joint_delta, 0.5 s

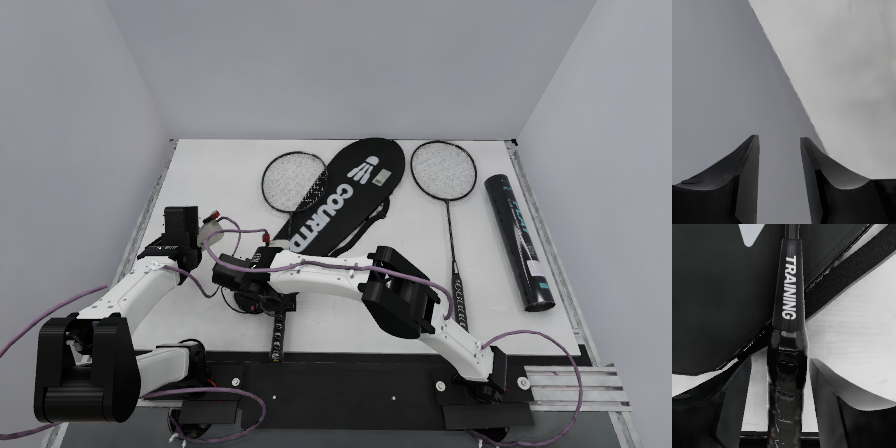R joints 70 135 113 -60 22 70, 172 139 33, 40 1 -92, 5 -100 2, 41. L joints 0 68 32 -15 -32 56, 265 425 109, 53 54 -65, -46 -46 -76, 32. Camera -163 -7 854, 57 1 -82, 1 -100 -1

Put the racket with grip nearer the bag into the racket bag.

R498500483514500498499 L500500500500500500501
